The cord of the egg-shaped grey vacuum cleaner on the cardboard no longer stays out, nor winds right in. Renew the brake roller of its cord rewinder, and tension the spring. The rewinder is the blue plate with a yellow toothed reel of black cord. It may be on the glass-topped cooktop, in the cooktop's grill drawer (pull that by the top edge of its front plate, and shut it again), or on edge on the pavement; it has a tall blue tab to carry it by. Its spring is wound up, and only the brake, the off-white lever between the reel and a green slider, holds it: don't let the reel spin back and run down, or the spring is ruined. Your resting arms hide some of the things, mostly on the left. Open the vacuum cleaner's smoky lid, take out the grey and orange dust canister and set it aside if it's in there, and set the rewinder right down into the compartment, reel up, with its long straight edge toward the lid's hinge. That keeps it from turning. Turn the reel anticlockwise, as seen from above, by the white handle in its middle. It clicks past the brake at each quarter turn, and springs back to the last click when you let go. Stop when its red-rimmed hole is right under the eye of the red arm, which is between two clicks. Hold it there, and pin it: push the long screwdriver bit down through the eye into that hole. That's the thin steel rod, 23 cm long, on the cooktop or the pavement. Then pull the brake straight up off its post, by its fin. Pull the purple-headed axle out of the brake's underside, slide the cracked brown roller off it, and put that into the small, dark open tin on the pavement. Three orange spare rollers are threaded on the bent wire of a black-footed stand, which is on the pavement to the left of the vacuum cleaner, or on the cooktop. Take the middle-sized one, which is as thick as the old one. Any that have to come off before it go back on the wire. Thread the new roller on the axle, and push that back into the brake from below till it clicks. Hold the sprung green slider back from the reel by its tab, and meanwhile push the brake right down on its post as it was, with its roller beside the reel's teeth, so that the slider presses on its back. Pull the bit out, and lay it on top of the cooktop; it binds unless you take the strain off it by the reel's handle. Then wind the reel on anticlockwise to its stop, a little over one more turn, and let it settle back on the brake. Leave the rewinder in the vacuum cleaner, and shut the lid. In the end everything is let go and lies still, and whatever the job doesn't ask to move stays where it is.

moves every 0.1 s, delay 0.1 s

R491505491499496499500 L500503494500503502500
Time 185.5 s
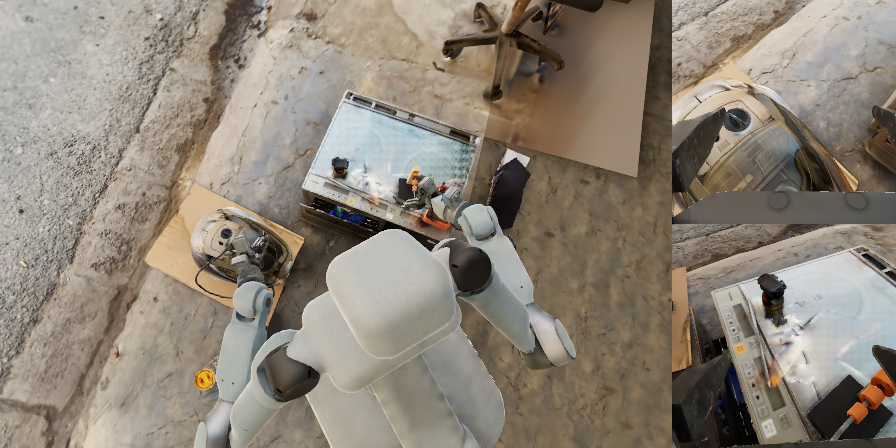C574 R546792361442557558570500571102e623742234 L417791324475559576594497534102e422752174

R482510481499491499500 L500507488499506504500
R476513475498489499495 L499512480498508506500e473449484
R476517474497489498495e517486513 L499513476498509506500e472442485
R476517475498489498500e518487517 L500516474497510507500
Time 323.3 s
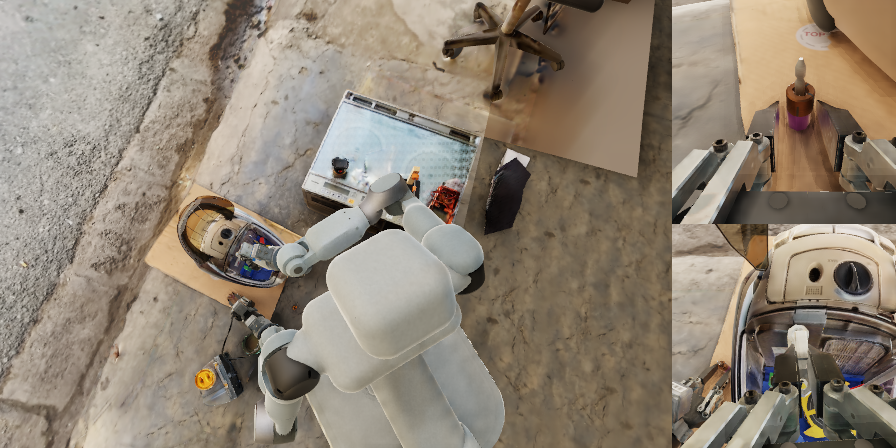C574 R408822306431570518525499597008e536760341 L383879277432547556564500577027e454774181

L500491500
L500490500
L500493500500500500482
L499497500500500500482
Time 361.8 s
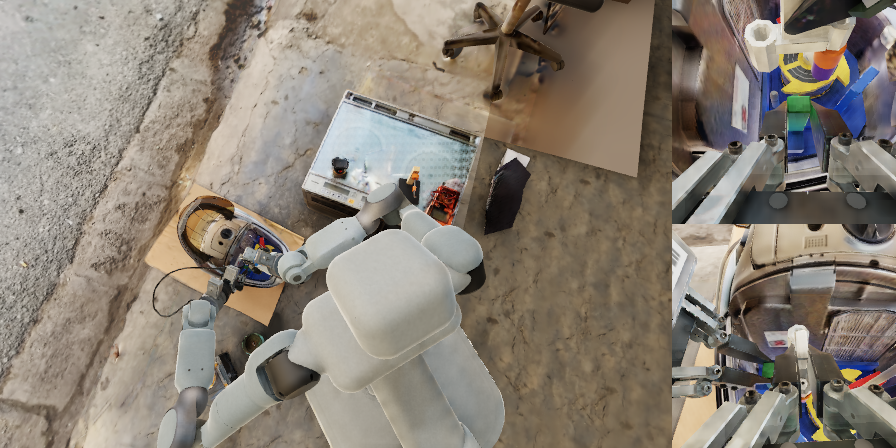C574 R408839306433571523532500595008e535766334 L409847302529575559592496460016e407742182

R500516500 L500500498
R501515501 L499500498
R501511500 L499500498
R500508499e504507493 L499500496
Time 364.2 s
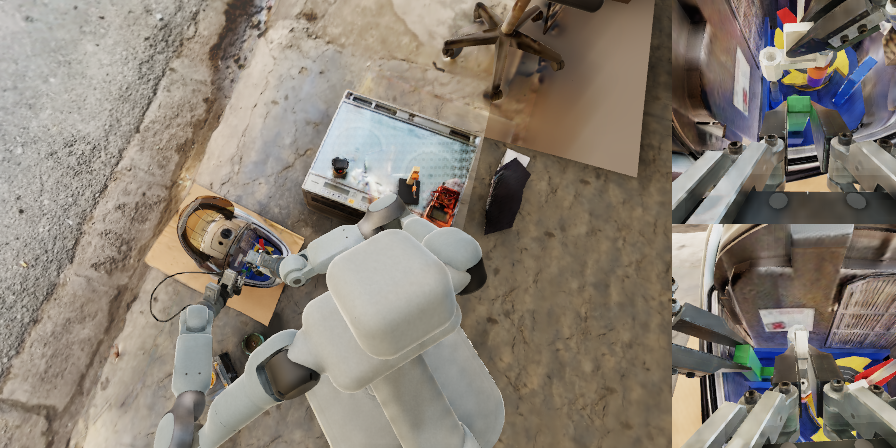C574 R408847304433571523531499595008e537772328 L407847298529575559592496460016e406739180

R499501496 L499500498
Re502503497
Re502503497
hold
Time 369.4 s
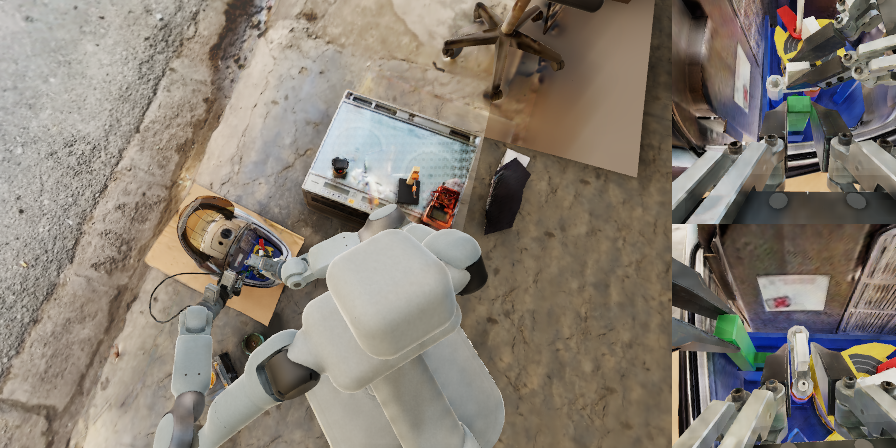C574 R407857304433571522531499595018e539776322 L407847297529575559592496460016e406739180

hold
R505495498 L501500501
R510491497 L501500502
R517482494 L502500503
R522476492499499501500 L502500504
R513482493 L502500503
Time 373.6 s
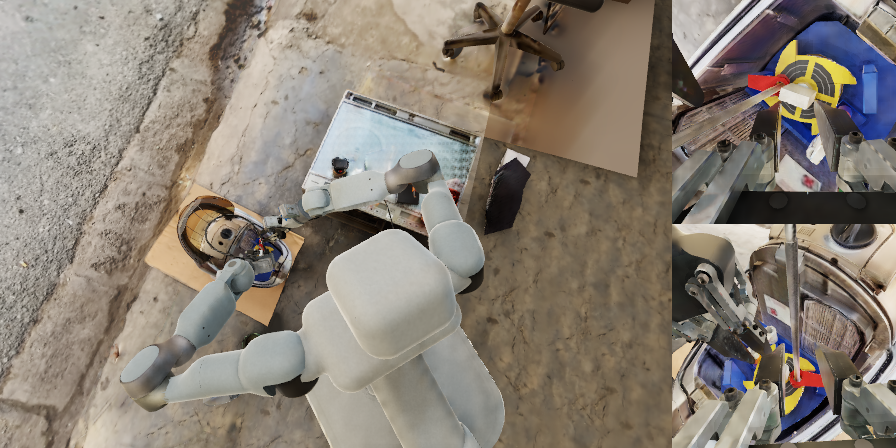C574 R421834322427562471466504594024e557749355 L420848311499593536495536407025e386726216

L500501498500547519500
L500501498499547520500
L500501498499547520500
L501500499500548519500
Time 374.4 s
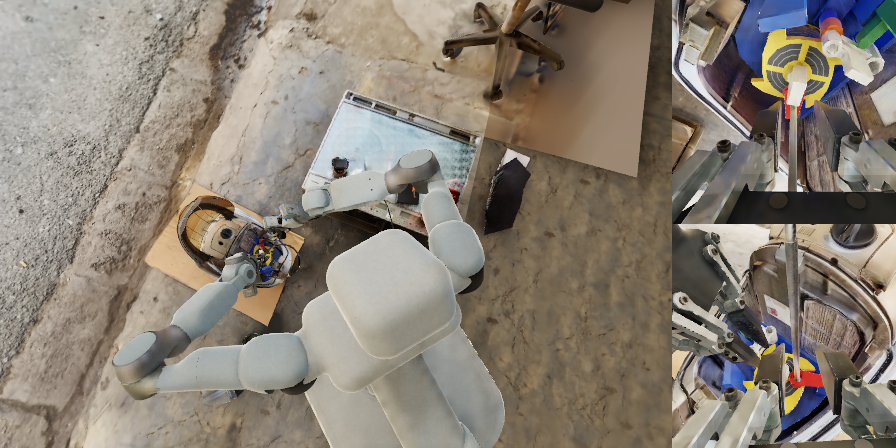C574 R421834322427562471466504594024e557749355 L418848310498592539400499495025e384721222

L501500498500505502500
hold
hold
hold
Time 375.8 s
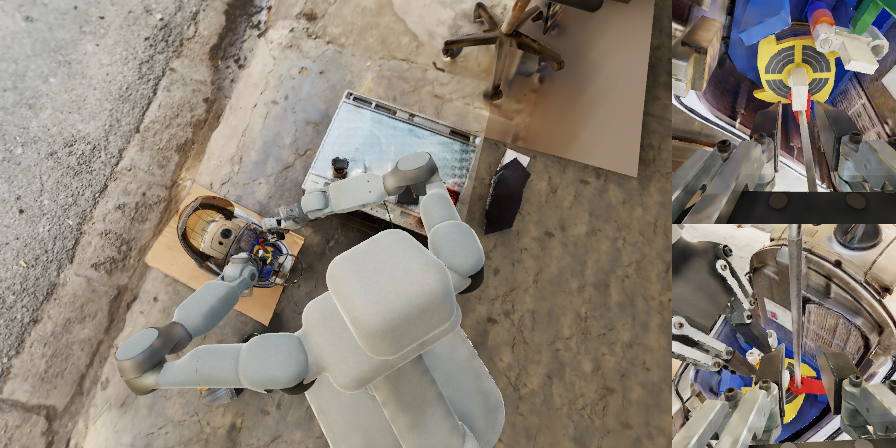C574 R418836321425559471466503594024e555751353 L418852312498592539400498499025e384722225

R495508498500500502500 L499510504
R496504500 L499507502
R498505499 L500506502
R497504498500500501500 L501506502
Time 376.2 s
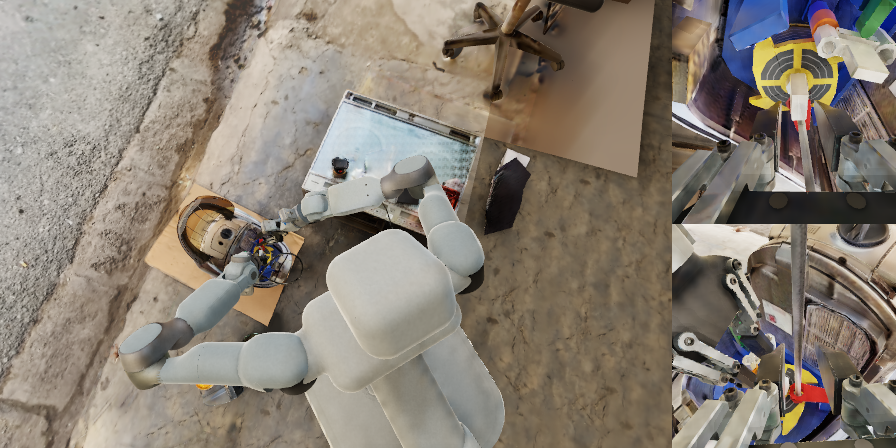C574 R417838320424558471466502594024e554753352 L417855312498592539400498499025e384724227

R496504498 L501506503
R497506499500501501500 L500506503
R496504499 L500506503
R498503499500500501476 L500504502499501500484
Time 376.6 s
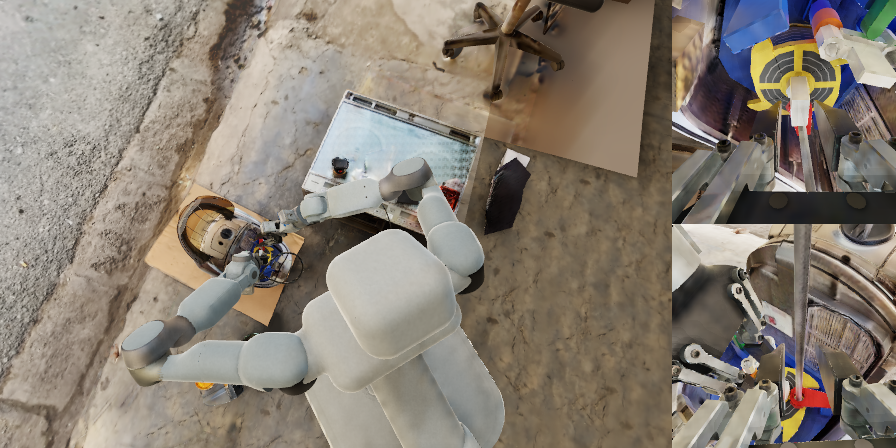C574 R415840319423557472467502594024e553754351 L417857313498592539400498499025e385725229

R499501500501500501476 L501502501499501500484
R500501500500500500486 L500500501500500500489
R500501500500500500495
R500501500500500500495
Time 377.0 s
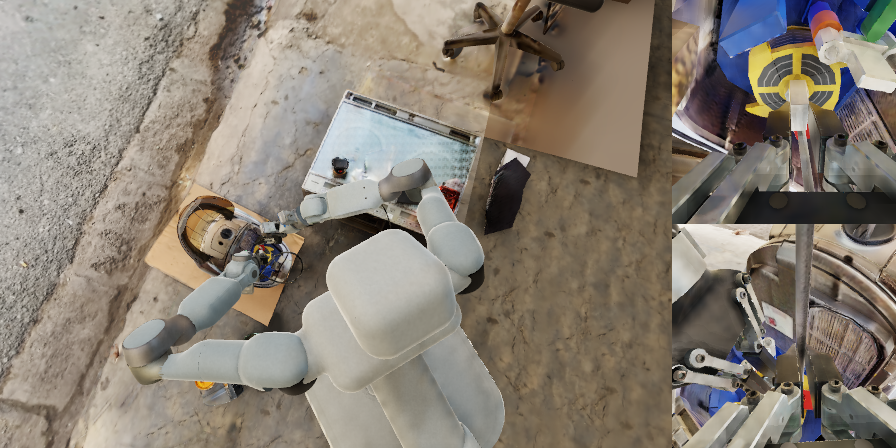C574 R415840319422556472467501594006e553754350 L417858313498592538400498499012e385725229

R500501500500500500495 L501500502
L501500501500500500505
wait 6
L501500501500499500500
L501500501500497500500
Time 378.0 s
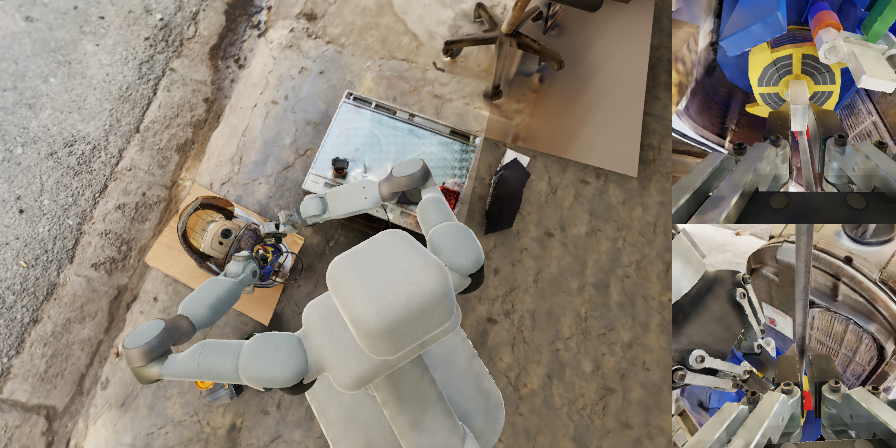C574 R415840319422556472467501594006e553754350 L417858313497592538400498499012e385726229

L501500501501494500500
L500499501501491500500
L501499501500492499500
L501500501500494500500
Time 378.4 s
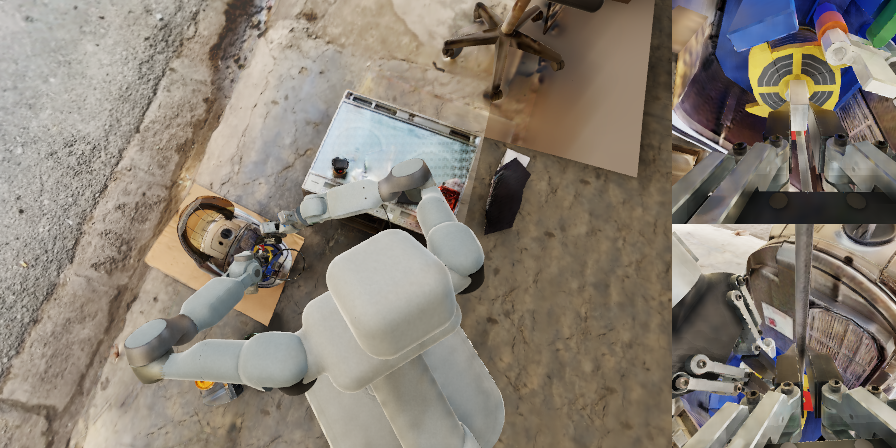C574 R415840319422556472467501594006e553754350 L417858313494592538401498488012e385727229

R501498501 L500500501501496500500
R500495501
R500488501
R498481500
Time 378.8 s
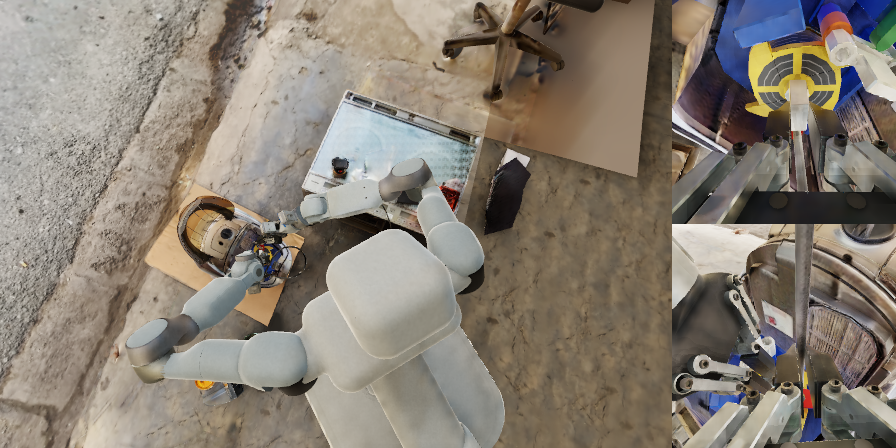C574 R416839320423557472467502594006e553753351 L417858313492592538401498485012e385728229

R496474499
R495472498
R495472499
R495473499e506498502
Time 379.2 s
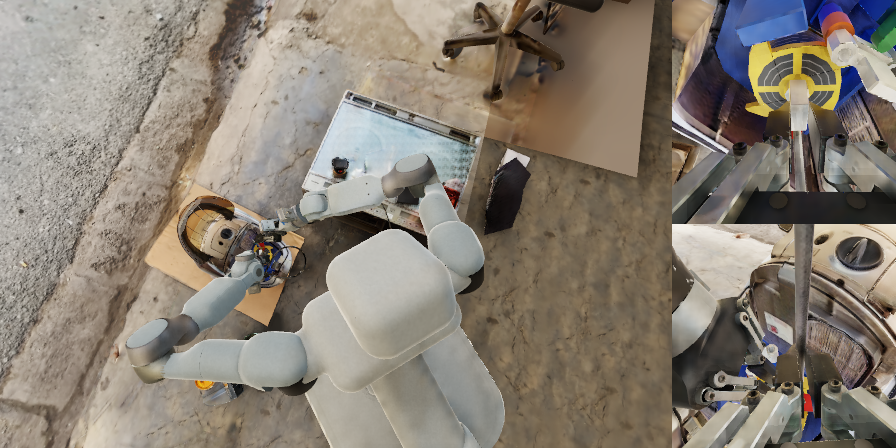C574 R416831320423557472467502594006e555751353 L417858313492592538401498485012e385728229

R496476499e506499501
R496480498
R497486498
R496486500
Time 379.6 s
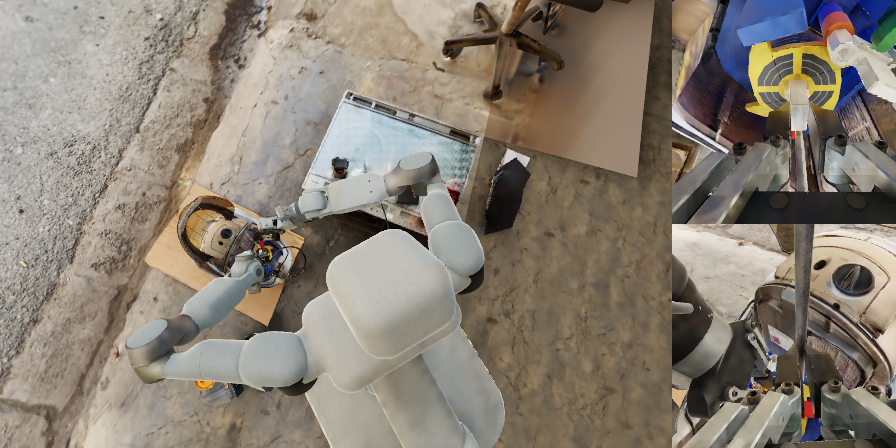C574 R415826319423557472467502594006e557750354 L417858313492592538401498485012e385728229

R497487501
R497486500
R497487500
R496487500
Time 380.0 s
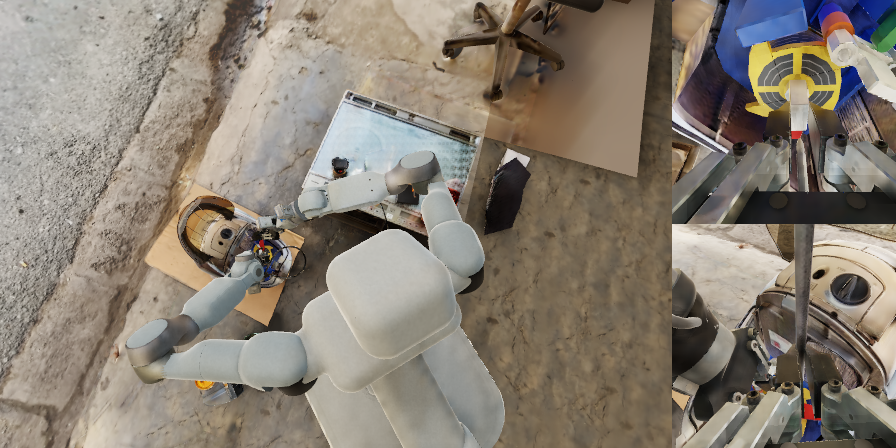C574 R415823319423557472467502594006e557749354 L417858313492592538401498485012e385728229

R496488500
R497489500
R497492500
R497494500
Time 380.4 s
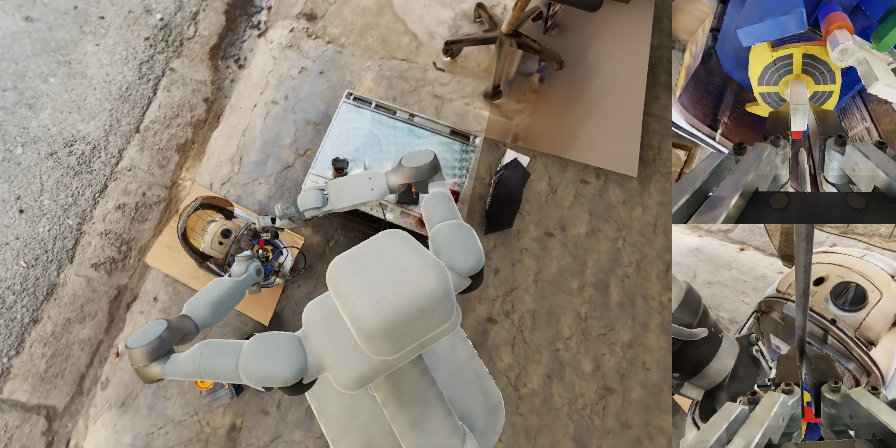C574 R415821319423557472467502594006e557749355 L417858313492592538401498485012e385728229

R497494500
R497494500
R497494500
R498495500
R499497500
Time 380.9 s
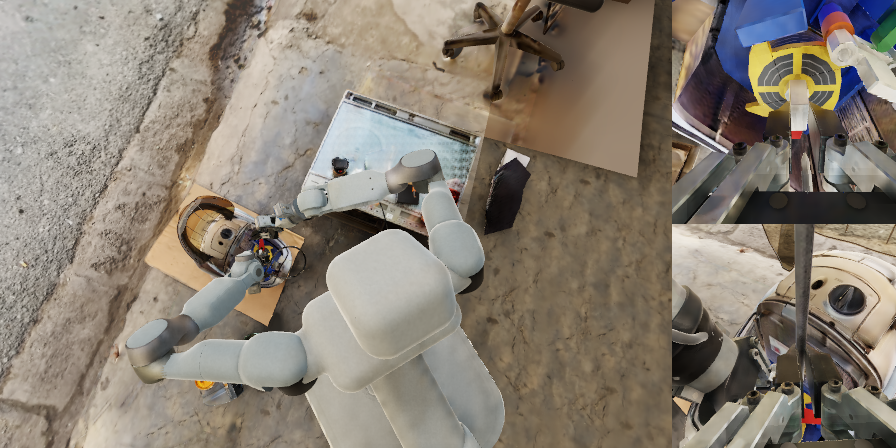C574 R415820319422556472467502594006e558748355 L417858313492592538401498485012e385728229

hold
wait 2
R500486500
R500473500
R512473506503499498496
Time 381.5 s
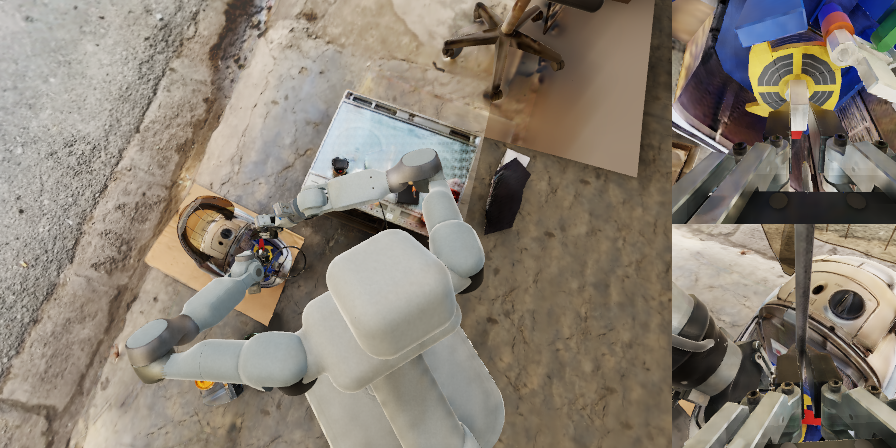C574 R415815319422556472467502594006e559746356 L417858313492592538401498485012e385728229

R526482510505497496496
R528489510504497496496
R528492509504497496496e522486505 L500500500495500499500
R532495509504497495496 L500500500491499499500
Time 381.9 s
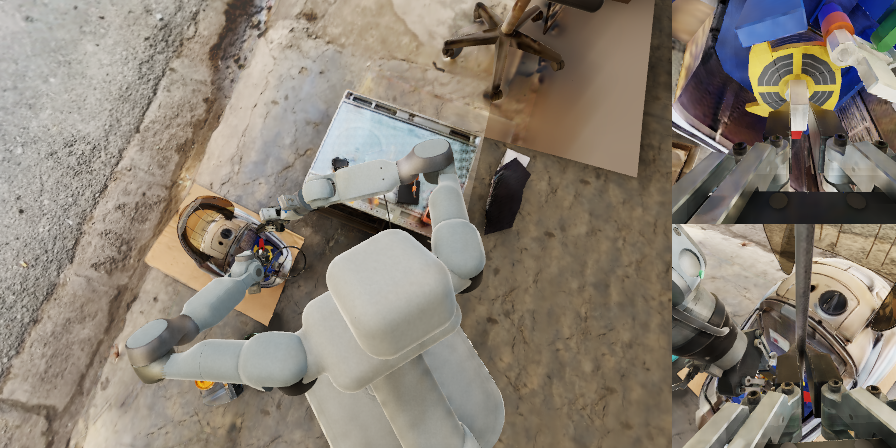C574 R427810325428563473463498593006e567739360 L418858313493594534401498484012e385728231

R534494512504497495496 L500500501490499499500
R521496507503498497496 L500500501494500499500
R521497507504498497496 L499500501493500499500
R530498509504497495496 L500500500491499499500
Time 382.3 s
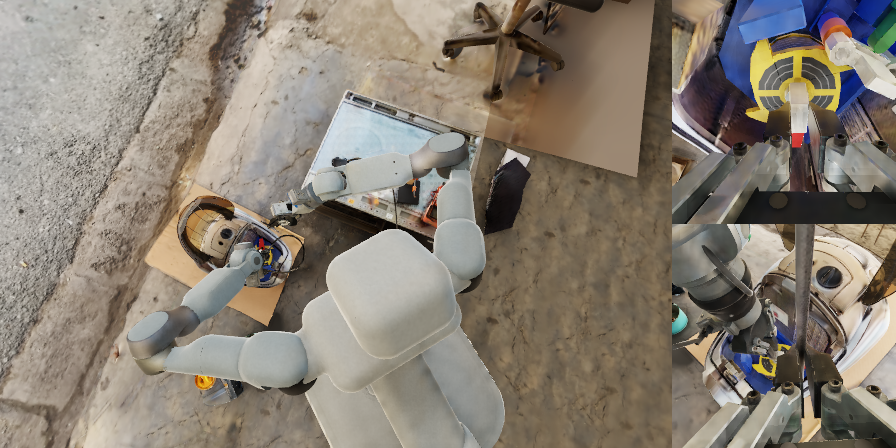C574 R436808328431567473460495592006e574733361 L418858312494597524401498484012e386728235

R535497514505497494496 L499499501490499499500
R521498508504498497496 L499500501494499499500
R521498507503498497496e510479504 L499500502494499499500e501492521
R530499510504497495496e514474504 L499500501491499499500e502490529
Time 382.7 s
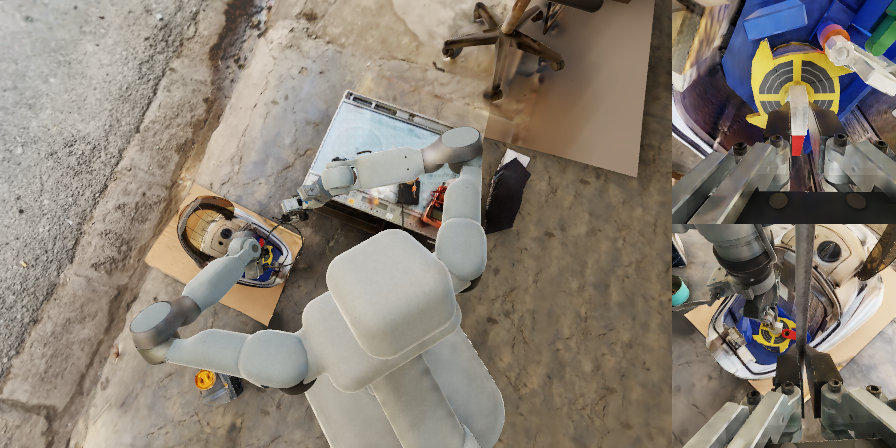C574 R447807332436573475457493590006e581727362 L418858312496599513402499482012e386727242

R534498517506497494496 L498499501489500499500
R521499509504498496496 L498499501493500500500
R521499509503498496496 L498500502494499500500
R530500511504497494496 L499500501491499499500e506488530
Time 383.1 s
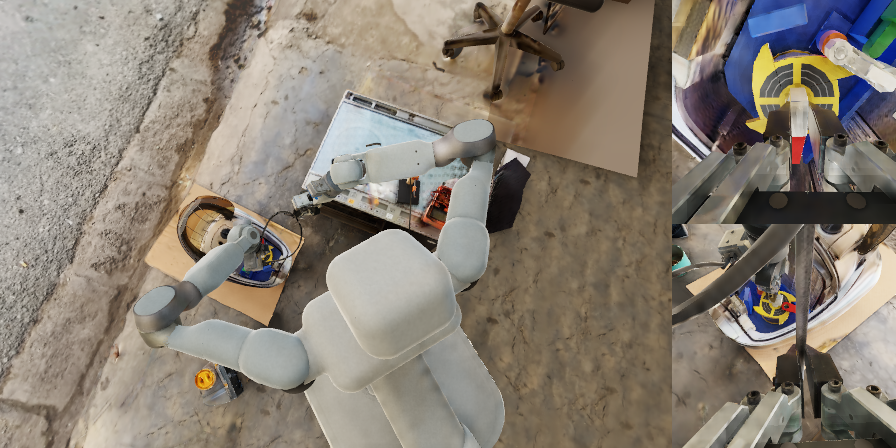C574 R458805337442578477453490588006e587719362 L418857312497600501402498482012e388725251

R535500517506498493496 L498500501490499498500e508484536
R521499509504498496496 L497500501494500499500
R521500509504498496496e507482500 L497499501494499499500
R529501513505497494496e510479498 L498499501491498499500e511490530
